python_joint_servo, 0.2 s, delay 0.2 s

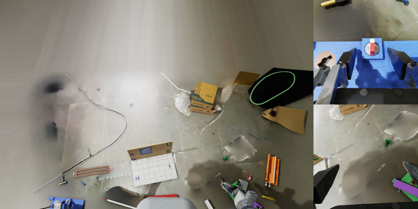R joints -121 57 52 121 58 -19 3, 299 -382 253, 74 6 -67, -17 -95 -27, 101. L joints 79 -26 30 -48 -87 -34 24, 190 620 22, 65 -6 -75, -7 -100 2, 51. Camera 41 14 1564, 50 2 -87, 1 -100 -2
right.servo_j([-2.113, 0.992, 0.912, 2.112, 1.014, -0.338, 0.054])
right.gripper.move(0.101)
left.servo_j([1.381, -0.454, 0.522, -0.834, -1.520, -0.597, 0.418])
left.gripper.move(0.051)

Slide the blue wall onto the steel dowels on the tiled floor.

left.servo_j([1.372, -0.476, 0.515, -0.795, -1.529, -0.605, 0.453])
left.gripper.move(0.000)
